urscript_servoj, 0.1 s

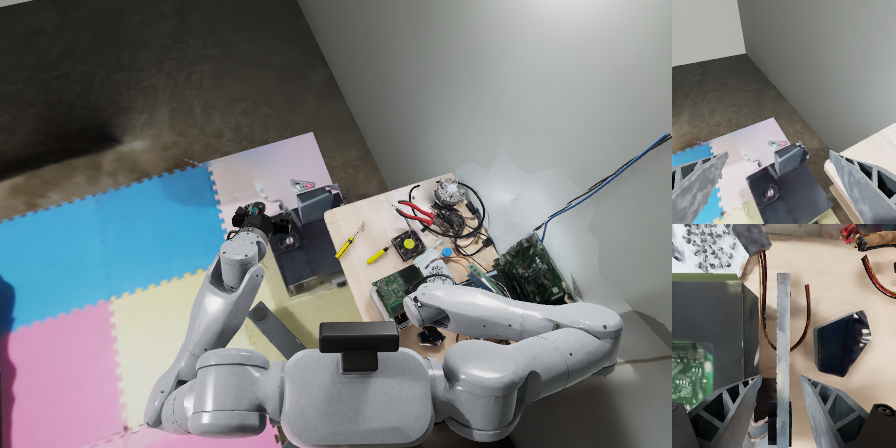R joints -48 -23 -2 -129 147 -46 -64, 203 -210 84, 6 -11 -99, -91 -42 -1, 30. L joints 97 -56 -82 -127 -51 51 28, 458 190 266, 82 -14 -56, -16 -99 1, 83. Camera -20 43 1268, 40 -2 -92, -2 -100 2
servoj([-0.8437, -0.4047, -0.0426, -2.2428, 2.5663, -0.8034, -1.1227]) # right
rq_move(162) # right
servoj([1.7001, -0.9796, -1.4369, -2.2191, -0.8906, 0.8927, 0.4803]) # left
rq_move(0) # left

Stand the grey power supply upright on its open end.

servoj([-0.8550, -0.4105, -0.0464, -2.2273, 2.5686, -0.7971, -1.1073]) # right
rq_move(163) # right
